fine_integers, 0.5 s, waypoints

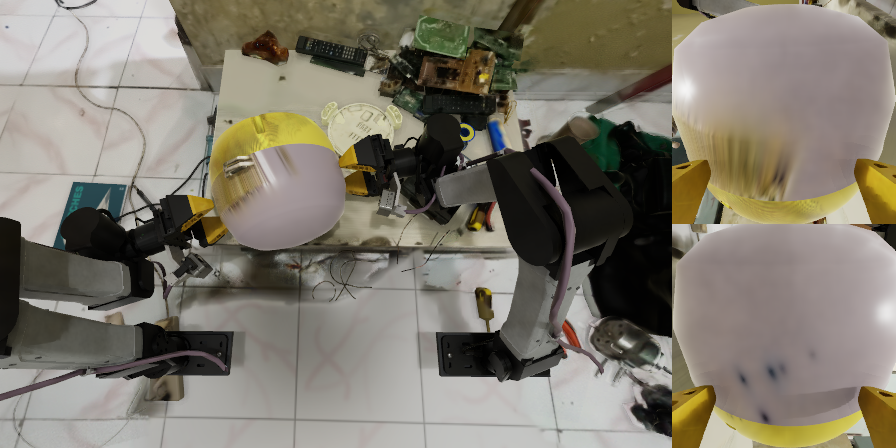R 336 -19 117, -21 98 0, 0 0 100, 94. L 252 218 123, 38 -92 -2, 1 3 -100, 94. Camera 91 -4 644, 27 0 -96, 0 -100 0
33556,-1912,11717,2292,-21103,-21102,9361,25151,21754,12343,-3791,20260,-19738,9400

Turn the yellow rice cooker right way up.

33544,-1915,11458,2173,-21053,-21096,9400,25201,21773,12328,-3849,20263,-19712,9400
